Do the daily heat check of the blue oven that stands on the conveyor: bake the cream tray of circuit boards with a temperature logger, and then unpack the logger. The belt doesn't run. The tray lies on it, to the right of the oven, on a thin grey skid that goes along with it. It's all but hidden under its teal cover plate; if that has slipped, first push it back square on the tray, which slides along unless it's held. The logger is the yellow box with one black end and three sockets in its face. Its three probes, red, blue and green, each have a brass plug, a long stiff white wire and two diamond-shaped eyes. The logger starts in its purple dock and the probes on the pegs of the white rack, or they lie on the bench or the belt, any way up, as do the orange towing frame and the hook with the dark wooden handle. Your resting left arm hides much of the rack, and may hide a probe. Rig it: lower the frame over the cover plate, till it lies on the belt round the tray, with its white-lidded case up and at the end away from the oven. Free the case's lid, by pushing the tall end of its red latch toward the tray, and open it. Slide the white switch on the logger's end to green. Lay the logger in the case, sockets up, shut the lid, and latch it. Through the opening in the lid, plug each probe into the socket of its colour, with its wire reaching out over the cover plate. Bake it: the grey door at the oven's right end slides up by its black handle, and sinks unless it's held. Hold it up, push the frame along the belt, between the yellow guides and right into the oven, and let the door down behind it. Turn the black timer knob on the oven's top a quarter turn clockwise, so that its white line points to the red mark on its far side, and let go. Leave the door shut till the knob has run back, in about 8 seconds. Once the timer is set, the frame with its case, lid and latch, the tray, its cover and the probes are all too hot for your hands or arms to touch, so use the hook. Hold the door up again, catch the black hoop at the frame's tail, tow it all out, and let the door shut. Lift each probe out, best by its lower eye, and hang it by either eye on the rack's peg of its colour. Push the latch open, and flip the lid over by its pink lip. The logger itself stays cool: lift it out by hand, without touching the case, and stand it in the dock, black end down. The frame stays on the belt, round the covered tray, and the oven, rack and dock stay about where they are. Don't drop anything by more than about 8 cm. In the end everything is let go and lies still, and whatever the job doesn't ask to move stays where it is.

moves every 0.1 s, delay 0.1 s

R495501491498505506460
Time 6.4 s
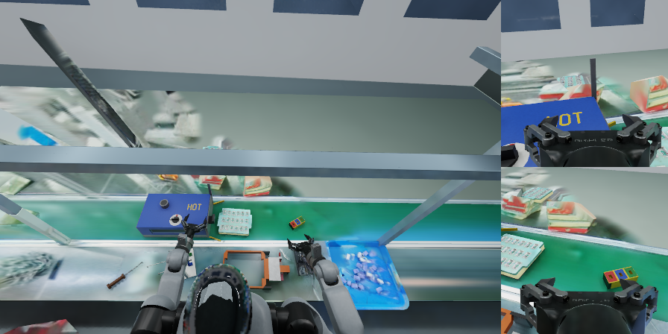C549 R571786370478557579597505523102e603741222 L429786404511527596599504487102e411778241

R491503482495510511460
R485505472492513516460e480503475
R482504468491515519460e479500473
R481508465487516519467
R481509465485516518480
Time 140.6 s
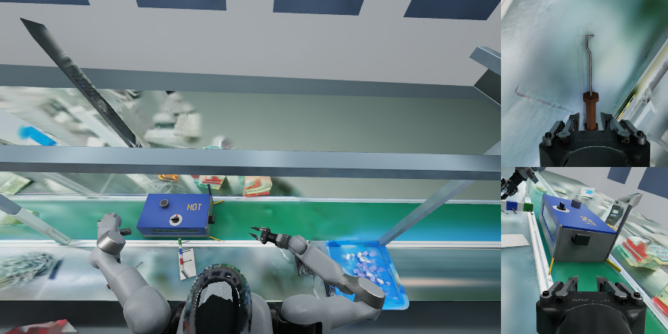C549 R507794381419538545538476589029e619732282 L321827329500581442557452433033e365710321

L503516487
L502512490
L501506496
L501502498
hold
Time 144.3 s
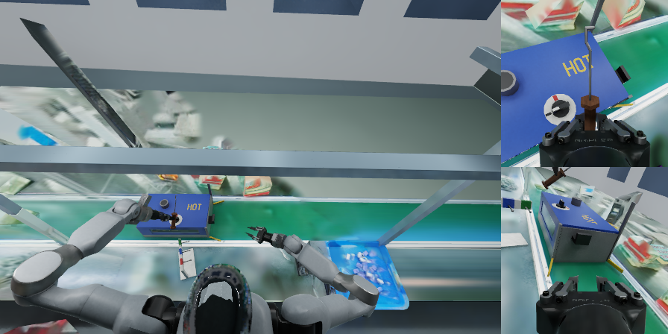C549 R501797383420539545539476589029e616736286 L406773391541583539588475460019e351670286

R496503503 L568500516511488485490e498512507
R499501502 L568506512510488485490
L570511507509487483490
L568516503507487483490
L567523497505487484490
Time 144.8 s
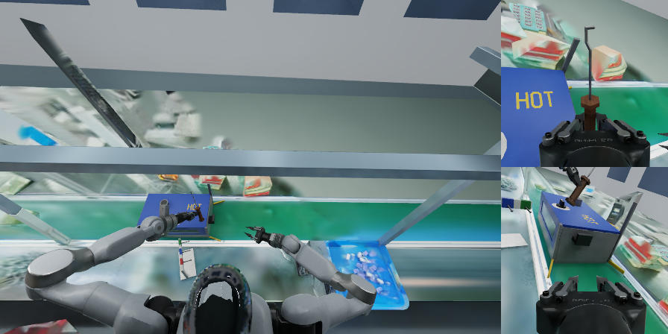C549 R500798384420539545539476589029e615738287 L436775399548562562587457475019e351678293

L566527495504486484490e520529559
L565531491503486484490e524546560
L562532490502486483490
L559535488501486484490
L554535489501486486490e515623492
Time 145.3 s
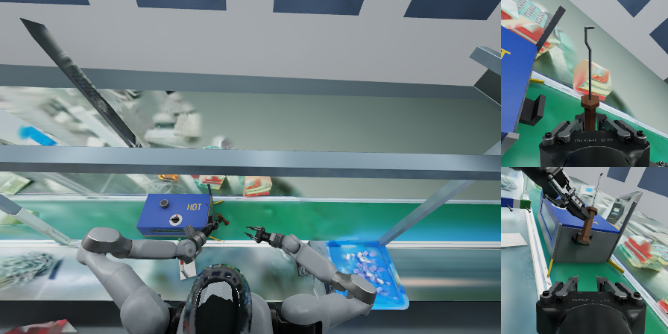C549 R500798384420539546539476589029e615738287 L472790395543542580574433495019e365702318

L540530492500487488490
L530526496499486488490e520609455
L519520497499490492490e520573465
L509513499499494495490
L502504503500497498490
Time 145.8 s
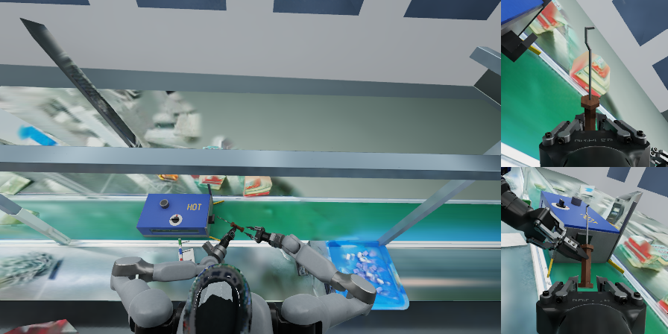C549 R500798384420539546539476589029e615738287 L487802391536537586562422507018e372744309

L501501502e503507496
L499499502e501505495
hold
hold
hold
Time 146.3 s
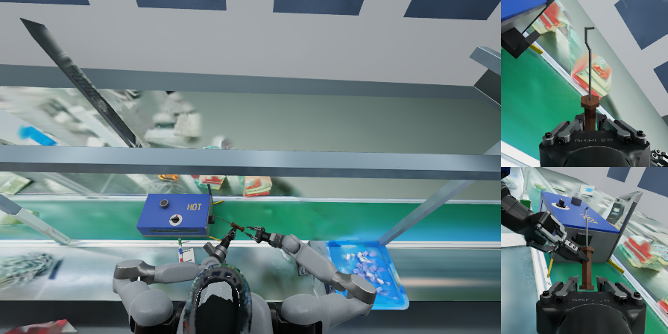C549 R500798384420539546539476589029e615738287 L487802391535536586562422508018e373746307

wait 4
R490504506
R480507512501500501500
R476508513
R479510511
R485507509
R489505506
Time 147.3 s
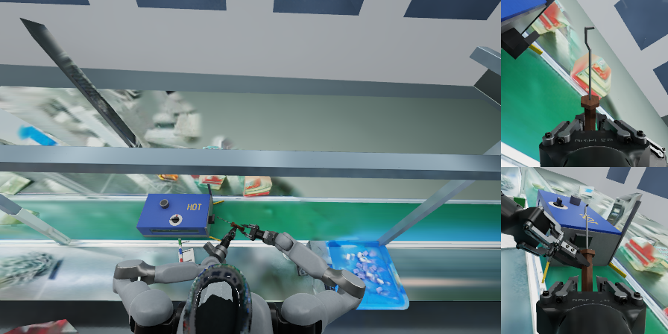C549 R491802389420538546539475589029e609744292 L487802391535536586562422508018e373746307

R496503504
R499501501
hold
hold
hold
R500500500500499500470
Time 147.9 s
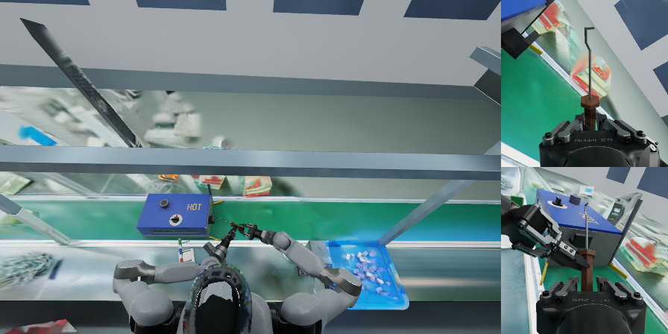C549 R489803391420538546539475589029e607746294 L487802391535536586562422508018e373746307

R500500500500499500470
R500500500500500500481
R500500500500500500482
R500500500500500500482
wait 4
L500500500500500500514
L500500500500500500511
L496496488500500500509e495508481
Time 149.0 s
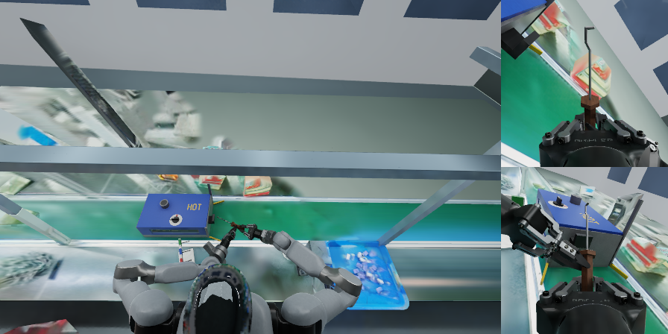C549 R489803391419538545539475589019e607745294 L487802392535536586562422508023e372746306

L491491476e489507470
L488491473499499501500
L489489479499500502500
R507512506501499492490 L483493491499501508500e488494483
R515524513503498485490 L476498500498502515500e489494484
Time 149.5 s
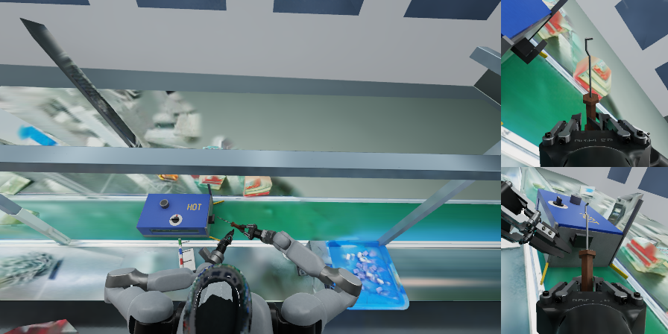C549 R490805391421542545537473589019e606745297 L480799382533539586567427508028e367745299

R513532525504497479490 L468498510498502521500
R509538532504496474490 L465497514498503525500
R494533538505496474490 L465496515498503527500
R485530541505496475490 L466498513497503527500e497489509
R478523533504496481490 L469498512498503526500e500494509
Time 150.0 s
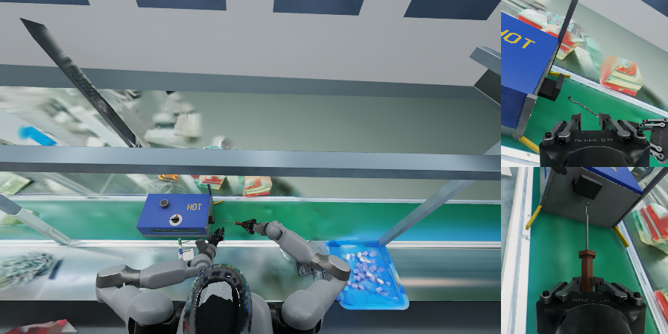C549 R493823407444570544515455588019e597745311 L462799388516554583593465505028e363739300

R480517529503498485490e460503531 L471497513498502525500
R488513519501499490490e471503519 L478498510498502521500
R490506512500499495490 L483499508499502516500
R498504506 L488501505499501511500
R499501502 L493501503499501507500
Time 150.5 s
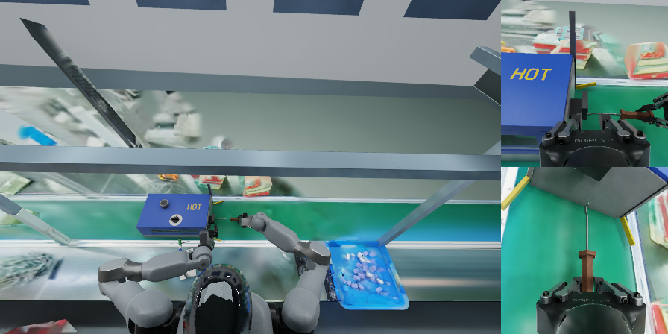C549 R486828416454577545505452587019e583745323 L450798394499558582600499503028e364737304

L498501501499501503500
hold
hold
hold
L499506506
L499510513
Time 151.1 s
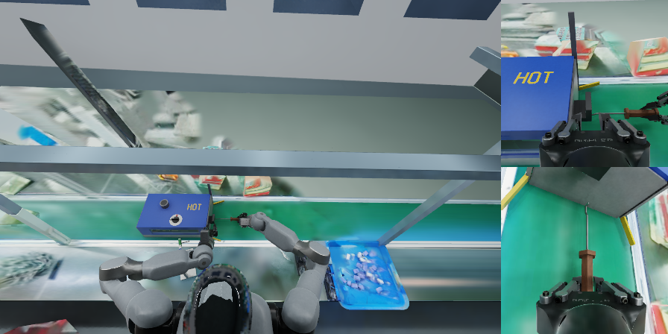C549 R487828416454577545505452588019e583745324 L450799394498558581600501502028e365737306

L498512517
L498513517
L498512517
L498511516
L498508512
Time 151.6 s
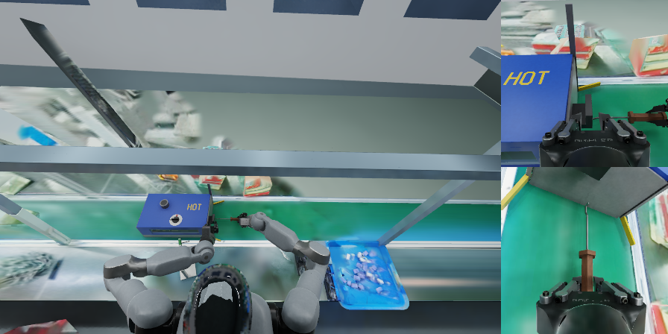C549 R487828416454577545505452588019e583745324 L450804402498558581600501502028e367738308

L499506509
L500503505
L500501502
hold
hold
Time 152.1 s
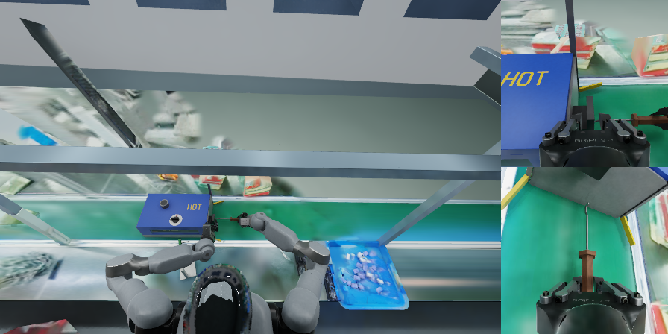C549 R487828416454577545505452588019e583745324 L449806405497558581600502502028e368739309

L501500500500500500471
L501500500500500500471
L500500500500500500482
L500500500500500500488
L500500500500500500488
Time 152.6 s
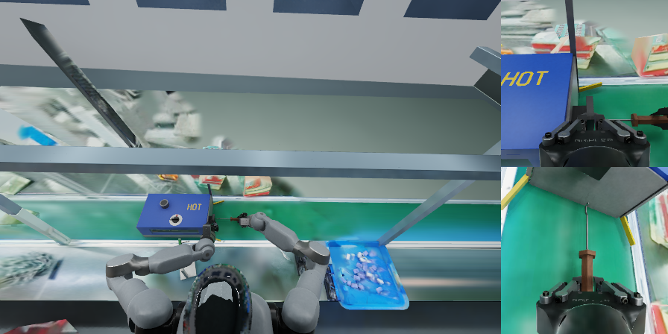C549 R487828416454577545505452588019e583745324 L449807405497558581600502502012e368738309

L500500500500500500488
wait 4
L500485500
L500471500
L501458500
L501455500
L501454500
L501454500e496494499
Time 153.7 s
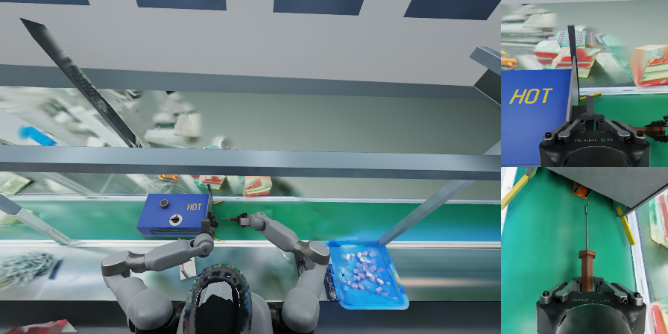C549 R487828416454577545505452588019e583745324 L449789405497559581600502502012e366734310

L501459500e497497499
L501463500
L501471500
L501477500
L501486500
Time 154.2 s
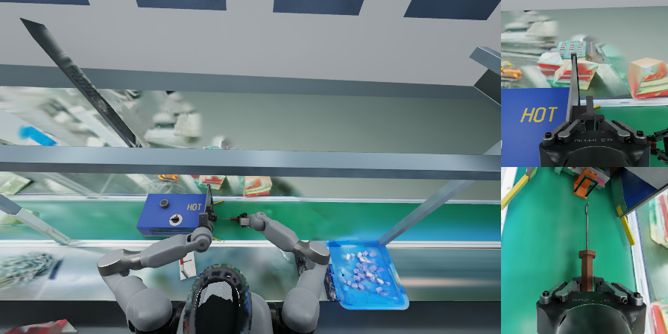C549 R487828416454577545505452588019e583745324 L449775405497559581600502502012e366732311

L501493500
L501496500
L501496500
L501496500
L501496500
L501496500
L501497500
hold
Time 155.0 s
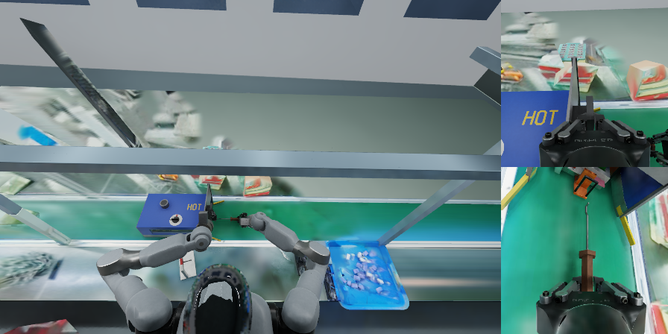C549 R487828416454577545505452588019e582745324 L449773405497559581600502502012e365731311

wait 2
R489500500
R477500500
R469499499
R470499500
R477499500
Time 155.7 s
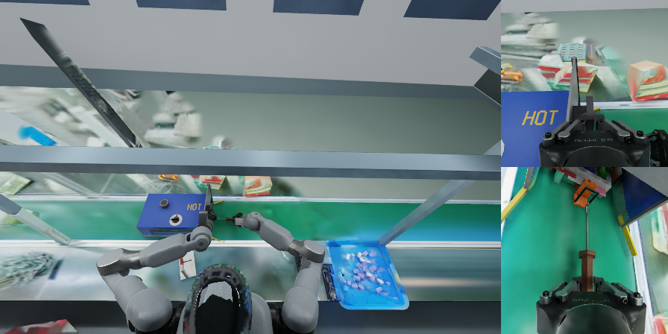C549 R478828416454577544505452588019e577747326 L449773405497559581600502502012e365731311

R481499500
R489498502
R494497501
R499493502
R499489501
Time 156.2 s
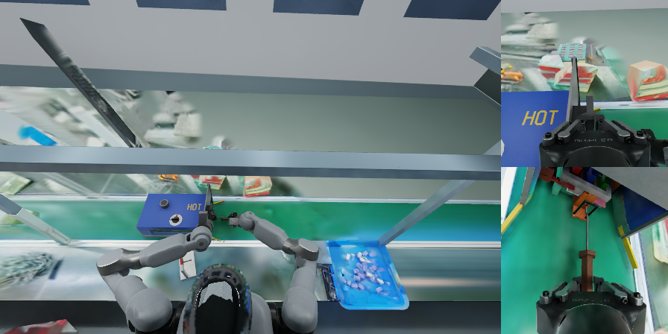C549 R471827417455577545505452588019e572747329 L449773405497559581600502502012e365731311

R499487500
R501489500
R504494500
R507496501
R508497501
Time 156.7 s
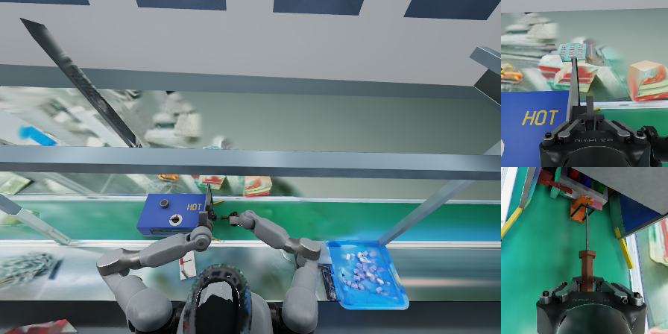C549 R472824416455577544505452588019e574746329 L449773405497559581600502502012e365731311

R510497502
R517498503
R525499504
R533501506
R537501506
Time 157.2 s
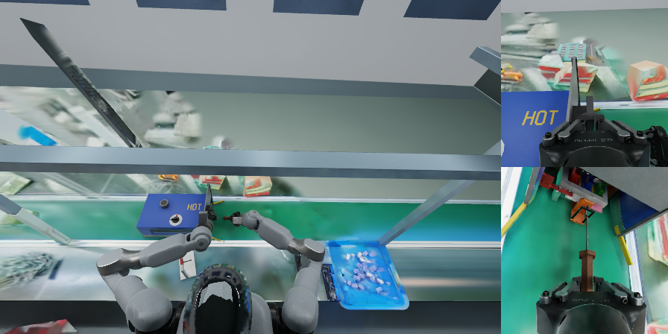C549 R477823415453577544504452588019e578745327 L449773405497559581600502502012e365731311

R539501505
R541502505
R541502506
R541502505
R541501505
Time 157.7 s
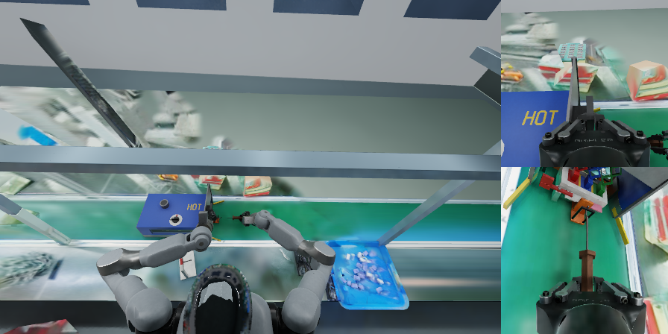C549 R492823416453576544504452588019e588742322 L449773405497559581600502502012e365731311

R541501505
R541501505e518498485
R541502505e517498485
R541502505
R542502505
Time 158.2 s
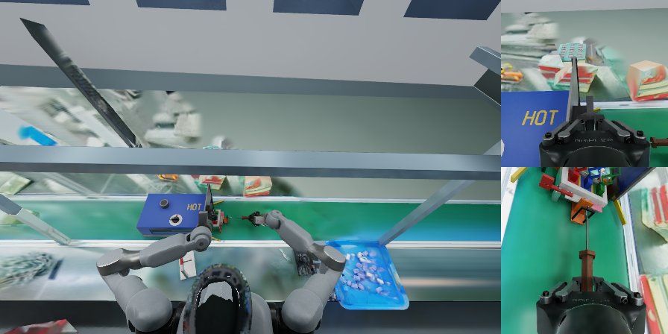C549 R508823416452576544504452588019e596740316 L449773405497559581600502502012e365731311

R543502506
R544502507
R544502506501502498490
R545502506
R545502506
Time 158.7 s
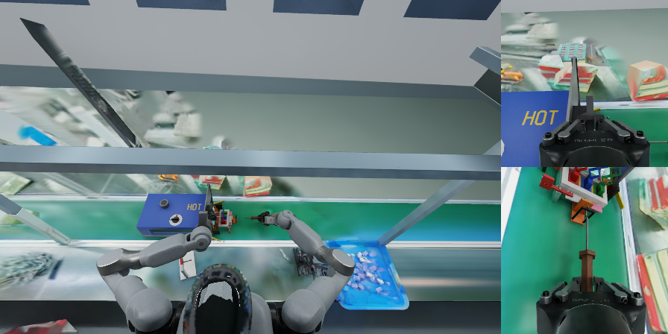C549 R525823416452576544503451587019e603736311 L449773405497559581600502502012e365731311

R545502506
R545502506
R545501505500502499490
R545501505
R545501506e507499490
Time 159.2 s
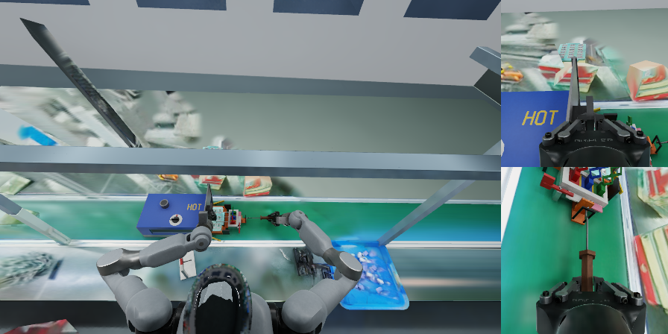C549 R539823416452576544502451587019e608734307 L449773405497559581600502502012e365731311

R545501506e506500490
R545501506
R546501505
R546501505
R547501505
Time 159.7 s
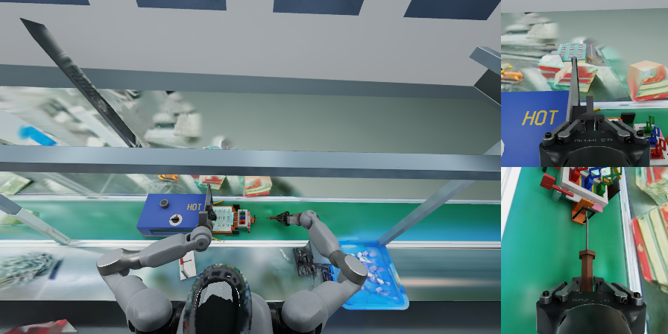C549 R557823417452576544502451587019e610733304 L449773405497559581600502502012e365731311

R547500505
R542500505
R537500505500502498490
R531500504
R529500503
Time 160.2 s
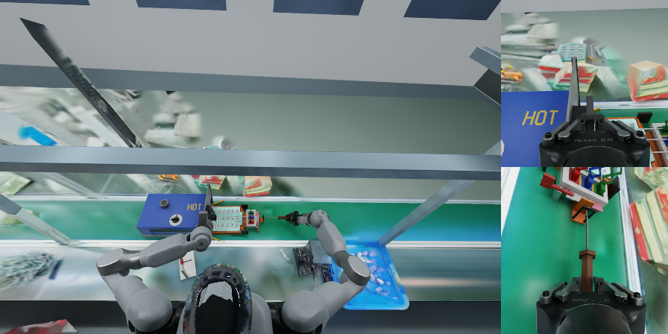C549 R570823418452576543502451587019e612731303 L449773405497559581600502502012e365731311

R522500502
R522500502
R522500502
R523500502
R519500502
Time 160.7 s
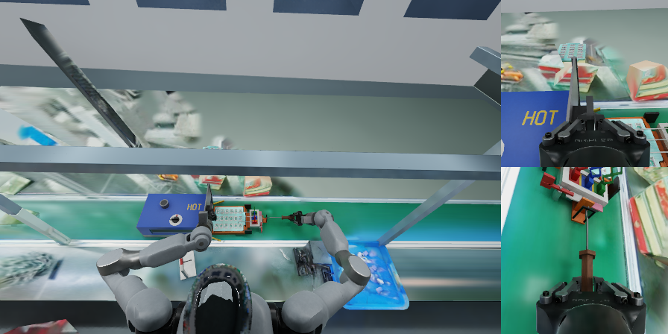C549 R575823418452576543502451587019e612731303 L449773405497559581600502502012e365731311

R518500502
R519500502
R520500502
R520500502
R517500502
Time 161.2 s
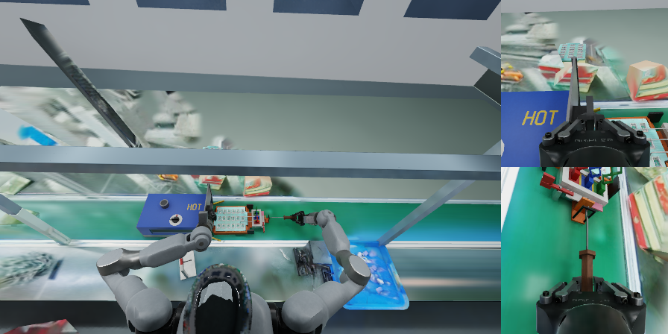C549 R579823418452576543502451587019e612730303 L449773405497559581600502502012e365731311

R514500501
R511500501
R510500501
R510500501
R510500501
R510500501
R510500501
R510500501
R509500501
R509500500
R509500500
R509500501
R508500501
R508500500
R508500500
R508500500
R508500500
R508500500
R508500500
R503502504500499502490 L500513500
R499503507500496504490 L500527500
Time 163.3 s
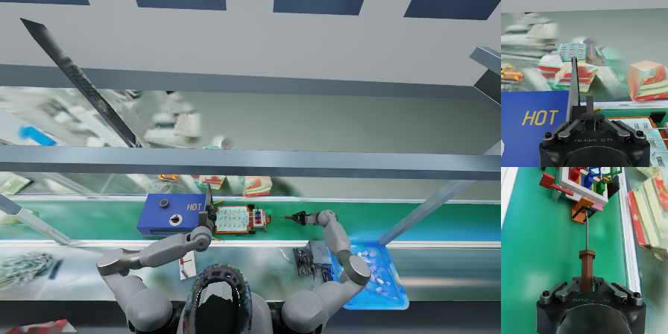C549 R580823418452576543502451587019e611731304 L449773405497558581600502502012e365731311

R498504507499497504490 L500540500
R497503506500499503490 L500544500
R497505504 L500545500
R497507502 L500545500
R498508501 L500541500e506518492
